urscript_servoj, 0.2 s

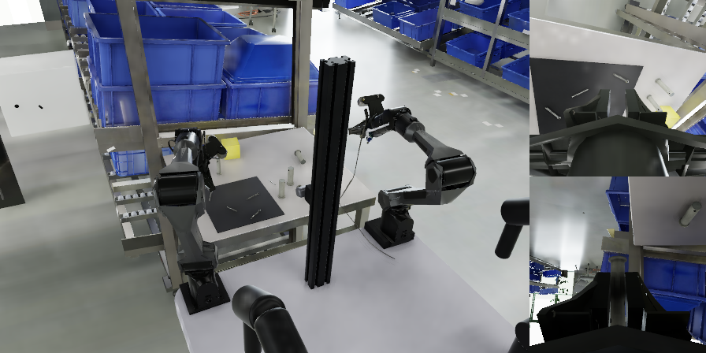R joints -7 40 -35 -1 36 0, 237 -328 189, 79 -13 -60, 13 99 -4, 13. L joints -18 65 -50 0 53 58, 256 223 125, 42 -16 -89, 89 28 36, 19. Camera -811 448 870, 77 -31 -56, -38 -93 0
servoj([-0.1272, 0.6954, -0.6040, -0.0118, 0.6280, 0.0070]) # right
rq_move(217) # right
servoj([-0.3086, 1.1369, -0.8771, 0.0080, 0.9292, 1.0173]) # left
rq_move(196) # left

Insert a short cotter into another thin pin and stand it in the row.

rq_move(255) # right
servoj([-0.4068, 1.2782, -0.9529, -0.0156, 1.0488, 1.2706]) # left
rq_move(193) # left
